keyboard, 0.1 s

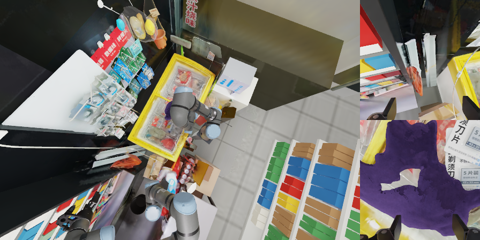R -91 1295 305, -42 89 17, 16 26 -95, 70. L -531 785 -346, -35 89 31, 63 -3 78, 87. Camera 1378, 0 99 17, 100 0 0

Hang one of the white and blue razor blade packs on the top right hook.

R> d12 f5 s6 k1 e3 l1
